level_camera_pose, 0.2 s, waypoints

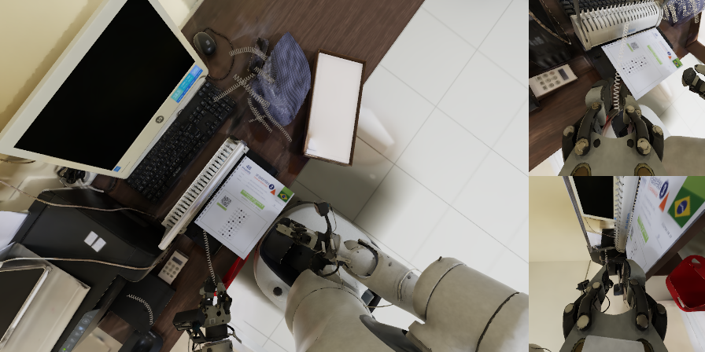R 64 690 -156, -93 7 37, 9 100 3, 26. L -126 664 -303, -16 53 83, 92 -23 32, 9. Camera 780, 3 100 -1, 100 -3 0
R516673211407507537509600503026 L469666174484553583592477532009

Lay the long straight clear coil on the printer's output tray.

R524683209409501541502600500026 L458666161479556580592484535000
